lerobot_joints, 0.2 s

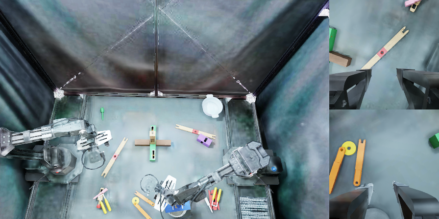R joints 27 16 10 -27 52 67, -136 -27 95, 20 35 -91, 90 -43 4, 26. L joints 17 -29 37 -8 75 89, 46 242 188, -12 -15 -98, -33 94 -10, 39. Camera -253 -18 1228, 43 -3 -90, 1 -100 3
{"right_j1.pos": 26.7, "right_j2.pos": 15.6, "right_j3.pos": 10.4, "right_j4.pos": -26.8, "right_j5.pos": 51.7, "right_j6.pos": 66.8, "right_grip.pos": 42, "left_j1.pos": 17.4, "left_j2.pos": -29.1, "left_j3.pos": 37.1, "left_j4.pos": -8.0, "left_j5.pos": 74.9, "left_j6.pos": 88.6, "left_grip.pos": 63}

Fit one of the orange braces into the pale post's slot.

{"right_j1.pos": 27.7, "right_j2.pos": 21.6, "right_j3.pos": 4.5, "right_j4.pos": -30.5, "right_j5.pos": 50.7, "right_j6.pos": 72.8, "right_grip.pos": 41, "left_j1.pos": 6.2, "left_j2.pos": -33.5, "left_j3.pos": 39.8, "left_j4.pos": -1.8, "left_j5.pos": 74.9, "left_j6.pos": 74.3, "left_grip.pos": 64}
